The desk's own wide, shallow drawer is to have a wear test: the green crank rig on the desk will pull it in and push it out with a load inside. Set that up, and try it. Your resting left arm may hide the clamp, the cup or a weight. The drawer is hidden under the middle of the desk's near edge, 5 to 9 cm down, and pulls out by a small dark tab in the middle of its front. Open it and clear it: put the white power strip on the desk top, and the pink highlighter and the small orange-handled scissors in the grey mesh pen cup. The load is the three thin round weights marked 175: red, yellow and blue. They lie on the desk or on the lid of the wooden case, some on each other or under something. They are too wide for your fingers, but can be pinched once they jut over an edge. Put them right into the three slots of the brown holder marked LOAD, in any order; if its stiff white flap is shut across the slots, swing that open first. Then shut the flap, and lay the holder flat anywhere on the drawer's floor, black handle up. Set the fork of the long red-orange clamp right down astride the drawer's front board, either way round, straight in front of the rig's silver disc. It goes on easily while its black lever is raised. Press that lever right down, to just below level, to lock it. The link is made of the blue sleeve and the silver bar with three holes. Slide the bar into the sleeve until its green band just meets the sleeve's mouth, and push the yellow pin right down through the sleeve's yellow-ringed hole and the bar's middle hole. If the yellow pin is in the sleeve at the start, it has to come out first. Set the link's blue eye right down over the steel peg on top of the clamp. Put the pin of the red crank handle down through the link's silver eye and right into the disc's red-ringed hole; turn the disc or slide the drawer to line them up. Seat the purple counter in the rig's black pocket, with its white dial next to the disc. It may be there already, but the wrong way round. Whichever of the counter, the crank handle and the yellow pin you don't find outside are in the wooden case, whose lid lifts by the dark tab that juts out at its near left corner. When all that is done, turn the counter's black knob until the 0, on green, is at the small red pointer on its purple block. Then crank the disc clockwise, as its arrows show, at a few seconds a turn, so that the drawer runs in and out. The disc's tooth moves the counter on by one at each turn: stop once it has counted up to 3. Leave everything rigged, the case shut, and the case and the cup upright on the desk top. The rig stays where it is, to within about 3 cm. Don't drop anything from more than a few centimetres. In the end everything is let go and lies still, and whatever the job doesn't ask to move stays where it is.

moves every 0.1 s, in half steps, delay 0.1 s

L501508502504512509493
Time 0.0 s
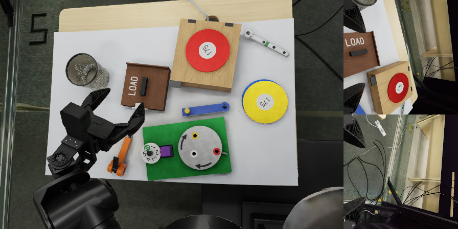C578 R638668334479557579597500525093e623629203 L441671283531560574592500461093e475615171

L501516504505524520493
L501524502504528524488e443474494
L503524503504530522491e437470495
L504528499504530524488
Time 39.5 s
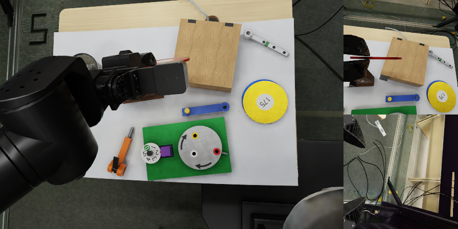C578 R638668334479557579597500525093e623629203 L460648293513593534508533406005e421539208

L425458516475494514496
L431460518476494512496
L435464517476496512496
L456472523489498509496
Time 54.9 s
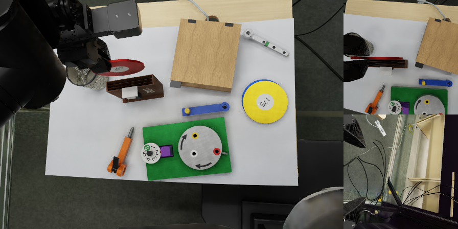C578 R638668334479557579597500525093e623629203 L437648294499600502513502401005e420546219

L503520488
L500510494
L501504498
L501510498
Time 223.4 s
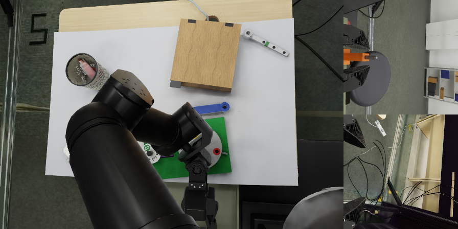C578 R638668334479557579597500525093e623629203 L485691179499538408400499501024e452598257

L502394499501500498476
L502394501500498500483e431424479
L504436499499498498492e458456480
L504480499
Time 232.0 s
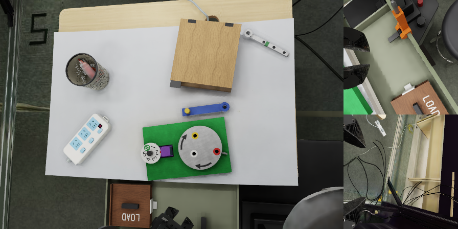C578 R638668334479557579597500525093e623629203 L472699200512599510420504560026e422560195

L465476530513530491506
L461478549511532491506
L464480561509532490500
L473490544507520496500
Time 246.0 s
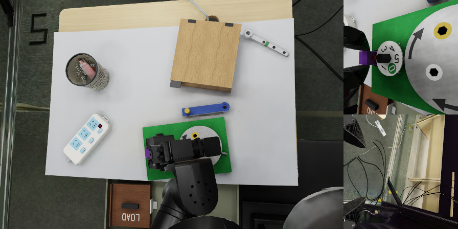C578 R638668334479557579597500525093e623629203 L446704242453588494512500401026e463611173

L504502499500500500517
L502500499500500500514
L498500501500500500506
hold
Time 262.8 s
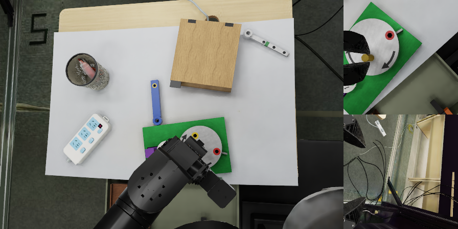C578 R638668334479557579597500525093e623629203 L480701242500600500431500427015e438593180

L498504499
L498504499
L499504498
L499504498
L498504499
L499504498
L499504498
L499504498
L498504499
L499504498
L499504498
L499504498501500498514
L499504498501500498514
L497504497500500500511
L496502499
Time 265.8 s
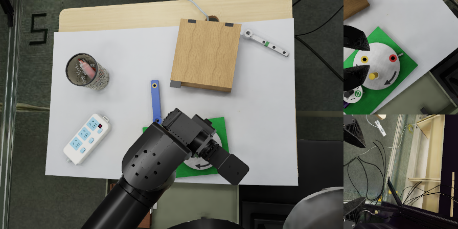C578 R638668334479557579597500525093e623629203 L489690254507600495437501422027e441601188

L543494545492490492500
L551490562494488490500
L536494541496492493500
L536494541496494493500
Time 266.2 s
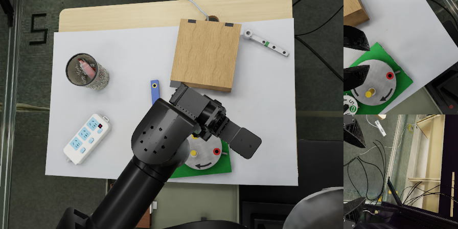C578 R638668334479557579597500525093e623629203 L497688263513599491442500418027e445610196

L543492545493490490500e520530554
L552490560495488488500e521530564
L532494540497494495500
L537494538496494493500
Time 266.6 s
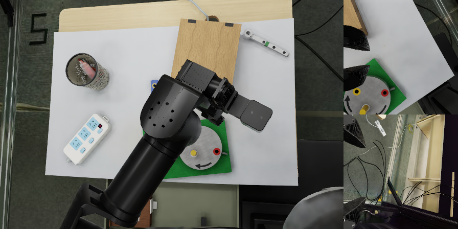C578 R638668334479557579597500525093e623629203 L505687272520597487448499414027e450616207

L545492546493490490500
L552490558493490490500e524518569
L537492539496494493500e503502555
L530494540495494495500
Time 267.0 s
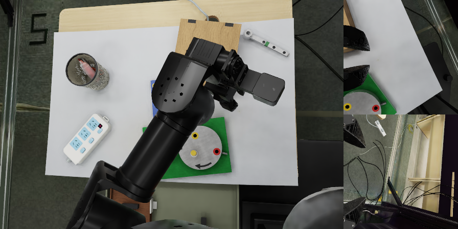C578 R638668334479557579597500525093e623629203 L513685280526595484453498412027e455619216

L539494546491490493500
L552490558493490490500
L537492538496494493500e507496548
L533494538496492493500e502490551
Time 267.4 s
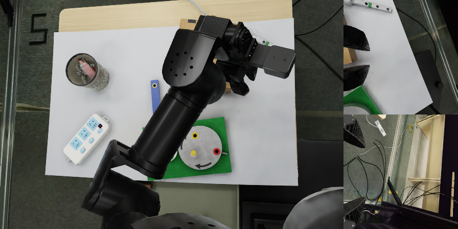C578 R638668334479557579597500525093e623629203 L521684289533593481459496409027e460621226

L534496547493492494500
L546496559493490490500
L535496539494494492500
L525506542499496502500e514490547
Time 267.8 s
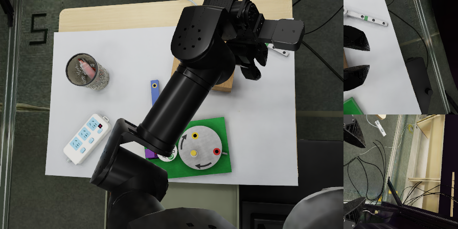C578 R638668334479557579597500525093e623629203 L527684299538590479464494407027e464620236

L528514554502496507500e521486560
L520508541
L514510531508506515500
L509518534515510527500
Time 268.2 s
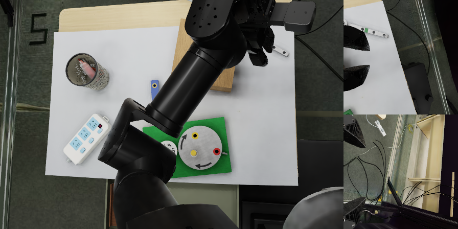C578 R638668334479557579597500525093e623629203 L530687309528595484465495407027e469618245

L515520535519514530500
L511524536519514530500e527486543
L506528537519512530500e527484543
L502530538518512532500
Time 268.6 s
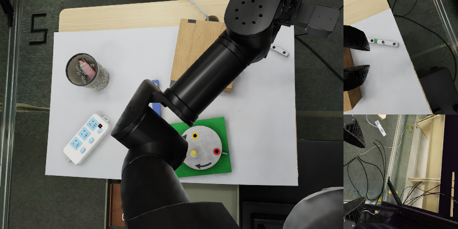C578 R638668334479557579597500525093e623629203 L530691316508600495459499409027e474617251

L505528533515512529500
L506524529512510522500
L504520524512508518500
L503512511505504512500
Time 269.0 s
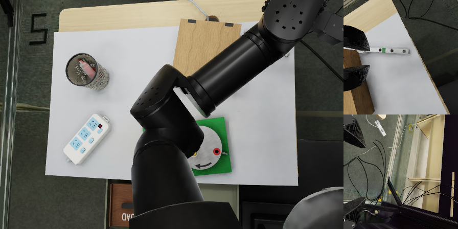C578 R638668334479557579597500525093e623629203 L530696323490599505453500412027e481616256

L506508508504504509500
L503508513507504510500
L504510509506504508500
L504510507504504507500e508490515
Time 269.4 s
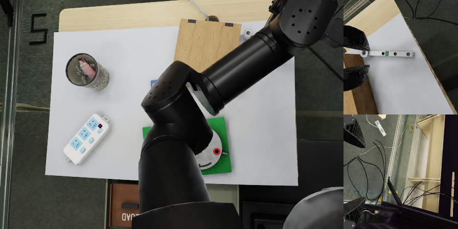C578 R638668334479557579597500525093e623629203 L530698325484598509451500413027e484615258

L504506509504504507500e508488517
L501504511504504507500
L504506507504504507500
L504506507505502505500
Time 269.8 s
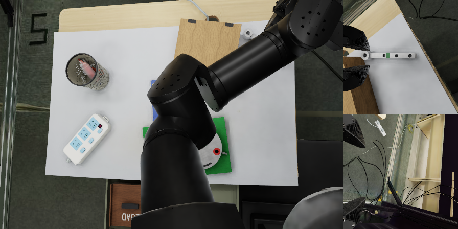C578 R638668334479557579597500525093e623629203 L530700327478597513449500414027e486614260

L505504504
hold
hold
L504500499
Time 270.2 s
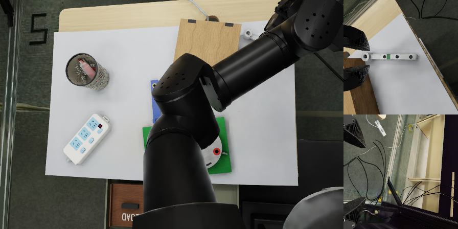C578 R638668334479557579597500525093e623629203 L530700327478597514449500414027e488614260

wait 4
L499524504
L496544505
L492548500
L494530498
L496522499
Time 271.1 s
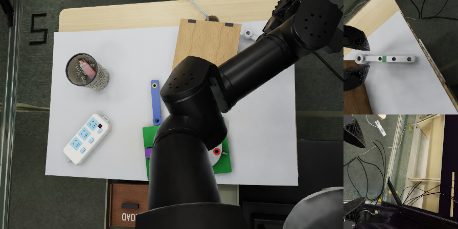C578 R638668334479557579597500525093e623629203 L529708329478596514449501414027e491614260

L496524501
L494524500
L496514499
L499512498
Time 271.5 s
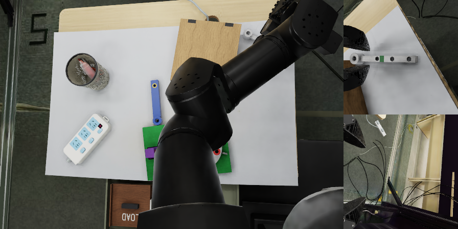C578 R638668334479557579597500525093e623629203 L528711329478596514449500414027e493615260

L501514498
L496514499
L496512499e506494508
L496512499e506492510
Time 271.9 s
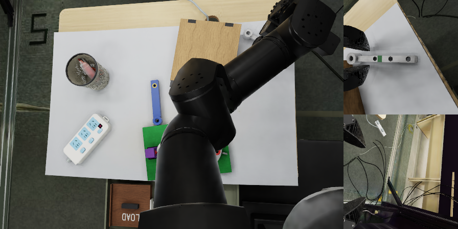C578 R638668334479557579597500525093e623629203 L528714329478597513449500414027e494614260

L495510503
L493508502
L500504500498498501472
L499502498498498501472
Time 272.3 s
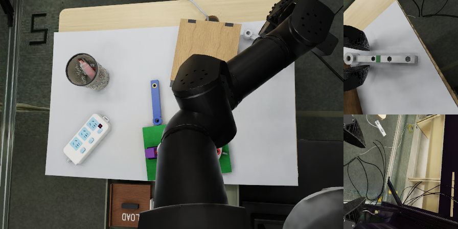C578 R638668334479557579597500525093e623629203 L528714330478596514449500414019e495614261

L500500500500500500481
L500500500500500500488
L499500498500500500488
L499500498500500500488
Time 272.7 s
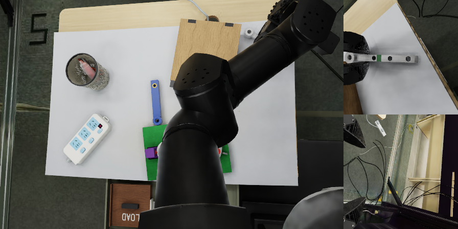C578 R638668334479557579597500525093e623629203 L528714330478596514449501414013e495613261

hold
L496502499
hold
L496466499
L498430499
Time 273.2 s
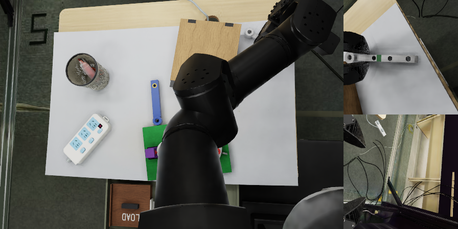C578 R638668334479557579597500525093e623629203 L528710329477596513449499414013e491613262

L501404504
L502394507
L500392508
L500392508
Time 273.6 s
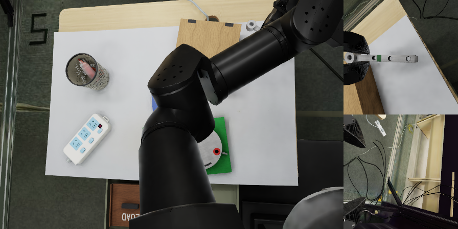C578 R638668334479557579597500525093e623629203 L528689329477596513449499414013e483609264

L500392506
L500390506
L500434508
L500476508
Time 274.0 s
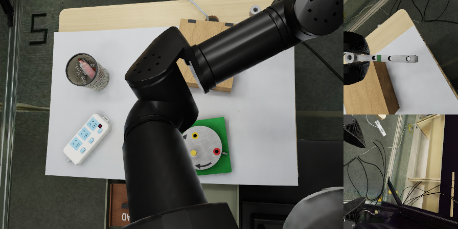C578 R638668334479557579597500525093e623629203 L529673330478596514449501414013e479606267

hold
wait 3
L493500504499502502490e496498501
L480500519505506504490e489494503
L461498543510512507490e476488504
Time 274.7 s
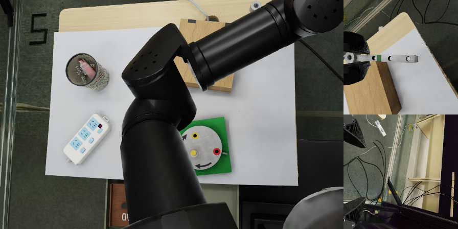C578 R638668334479557579597500525093e623629203 L527673332477596516447501415013e476605267

L441498560515518513490e465480505
L426496572518524516490e457474506
L412494577518530518490e445468503
L401492578515532519490e439462502
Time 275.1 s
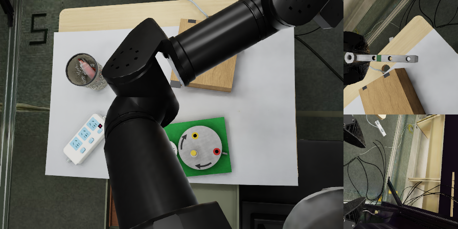C578 R638668334479557579597500525093e623629203 L514673345473591532432505427013e468600268

L392490573514534518490e436456499
L386492564510538517490e431452493
L381496547506538516490e429448486
L375498529500536515490e430446482
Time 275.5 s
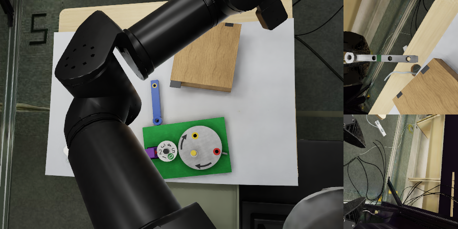C578 R638668334479557579597500525093e623629203 L494672358475585547413502450013e455591266

L372502505492534512490e432446477
L371504484488530507490e436446469
L375506465484526504490e439448466
L380508445481522501490e444452461
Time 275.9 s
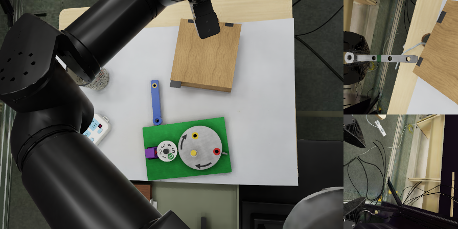C578 R638668334479557579597500525093e623629203 L470673356483588545404495473013e442580260

L389506431478518496490e451456461
L399502424479512494490e457460461
L412498421479508492490e463464461
L430498424481506493490e470472465
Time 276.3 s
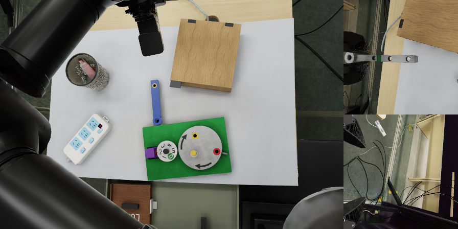C578 R638668334479557579597500525093e623629203 L452675340492594532401497486013e433572253

L444496434485502494490e477478471
L460496449488500492490e483484479
L477496471493500494490e491490487
L490496491e497496495
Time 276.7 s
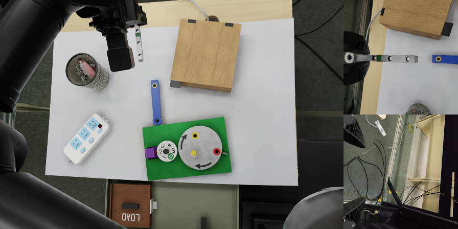C578 R638668334479557579597500525093e623629203 L443674329497597524401500487013e430569248

L497498497
hold
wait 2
L500530500
L500560500
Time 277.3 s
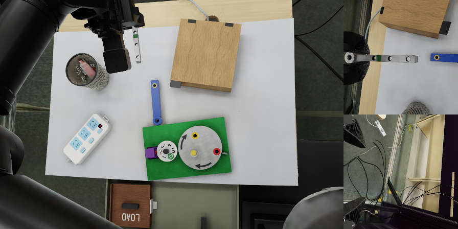C578 R638668334479557579597500525093e623629203 L443675330497597525401501487013e430570248

L502574494
L504574495
L501574498
L502574494
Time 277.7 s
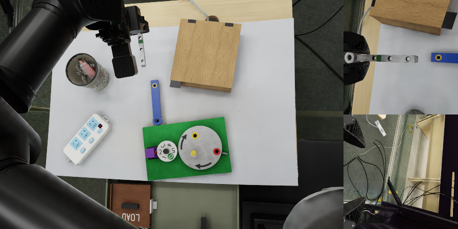C578 R638668334479557579597500525093e623629203 L443690329498597524401501488013e433575251

L499572496
L501568496
L501558496
L501548496
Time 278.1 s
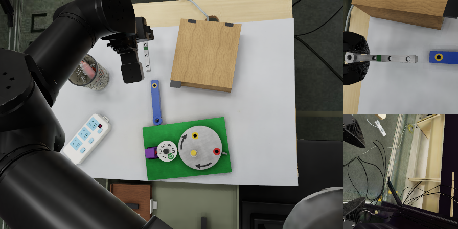C578 R638668334479557579597500525093e623629203 L443703329498597524401501487013e438581255

L501526498
L501522498
L500524500
L501526496
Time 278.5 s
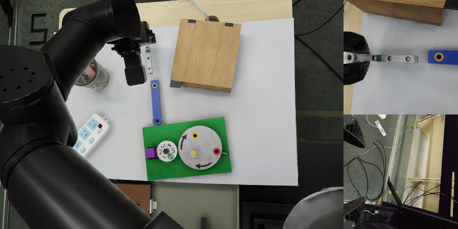C578 R638668334479557579597500525093e623629203 L443708329498597524401501487013e440584257

L501516498
L500514500
L500514500
L501514498
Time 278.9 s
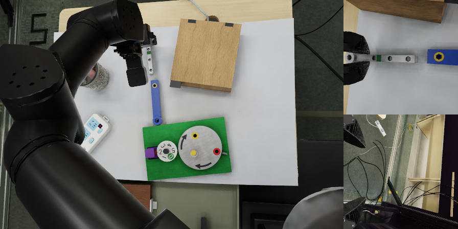C578 R638668334479557579597500525093e623629203 L443711329497597524401501487013e442586257

L501514498
L502514501
L502514499
L502508501
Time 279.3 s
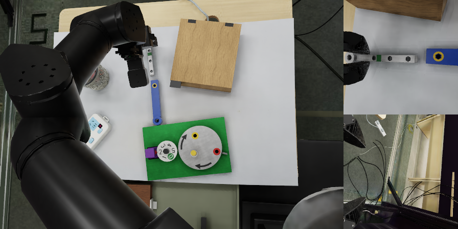C578 R638668334479557579597500525093e623629203 L443713329497597524401500487013e443587258

L501504498
hold
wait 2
L509504496498504501490
L517508492498508501490
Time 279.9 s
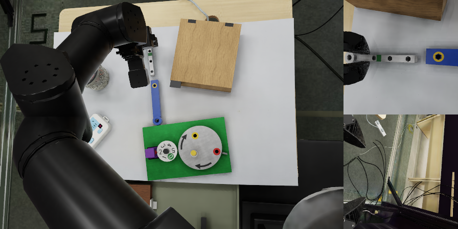C578 R638668334479557579597500525093e623629203 L443714328497597523401500489013e444588258

L518504497
L511502499
L505502489
L504502480
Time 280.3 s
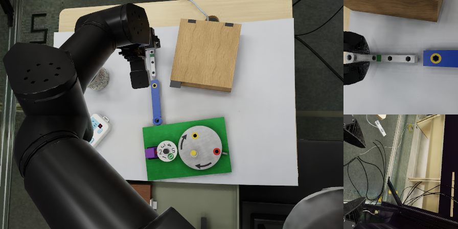C578 R638668334479557579597500525093e623629203 L445714328498597523400500491013e443587258

L501502473
L502502471
L505502468
L504502464
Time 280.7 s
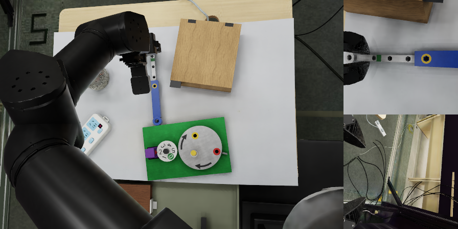C578 R638668334479557579597500525093e623629203 L446714323497597524400500491013e440586254

L505502462
L503502466
L504502472
L501502482
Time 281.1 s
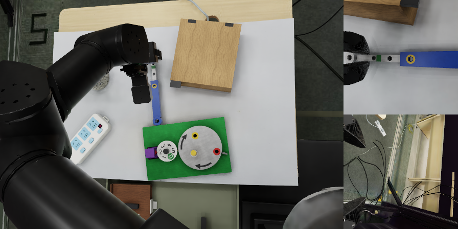C578 R638668334479557579597500525093e623629203 L446714318498597524400500491013e437585251

L501504482
L502504480
L501504475
L501506473
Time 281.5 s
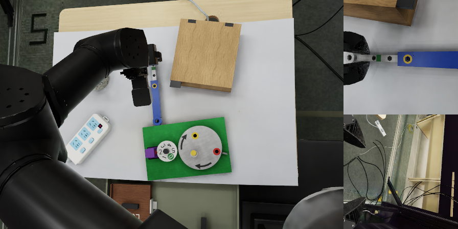C578 R638668334479557579597500525093e623629203 L447714316498597524400500491013e435584249

L500504479
L501504482
L500504484
L500504485
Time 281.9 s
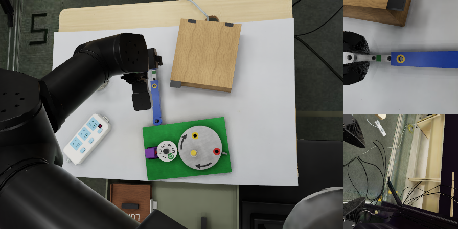C578 R638668334479557579597500525093e623629203 L447713314498597524400500491013e434584248

L499506487
L499506489
L499504489
L499504489
L498504491
L500504492
L500504492
L500504492
L500504492
L500504492
L500504494
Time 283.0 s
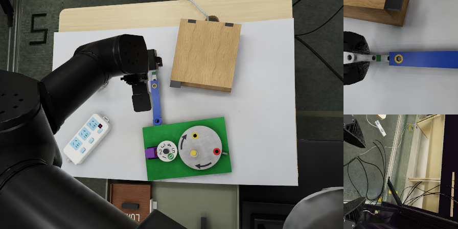C578 R638668334479557579597500525093e623629203 L447714313498597524400500491013e434584247

L500504494
L500504494
L500504494
L500504494
L500504494
L500502494
L502502494
L501502496
L501502496
L501502496
L501502496
L501502496
L501502496
L501502496
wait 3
L501502490
L502502486
L501502482
L501502482
L500502484
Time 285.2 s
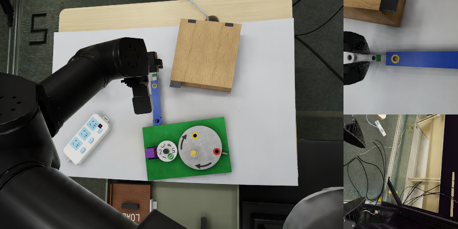C578 R638668334479557579597500525093e623629203 L447714311498597524400500491013e433584246

L499502483
L498502485
L499502489
L498502493
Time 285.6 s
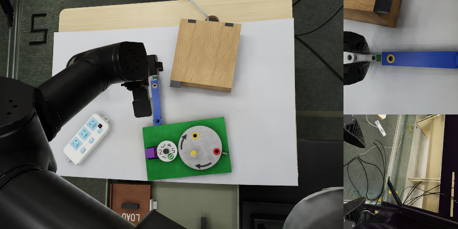C578 R638668334479557579597500525093e623629203 L447714310498597524400500491013e433583245

L498502493
L498502493
L498502493
L498502493
L498502493
L497502495
L497502495
L497502495
L497502495
L497502495
L497502495
L498502493
L498502491
L498502491
L498502493
L497502495
L497502495
L497502495
L497502495
L498502493
L498502493
L497502495
L497502495
L497502495
L497502495
L497502495
L497502495
L497502497
L497502497499500502520
L497502497499500502520
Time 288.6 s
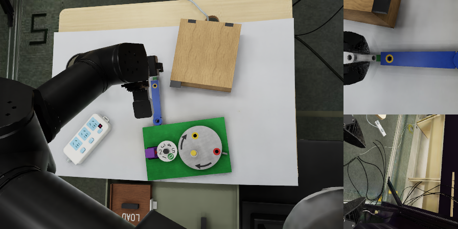C578 R638668334479557579597500525093e623629203 L447714308498597523400500491014e432583245

L498500501500500500516
L500500500500500500506
L500500500
hold
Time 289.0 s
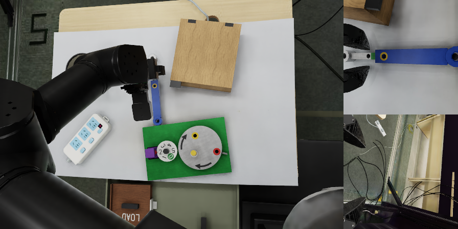C578 R638668334479557579597500525093e623629203 L446715306497598521400499491031e431581243

hold
L502456499
L504412495
L504394501505484497500
L514406496504468495500
L519424476499464496500
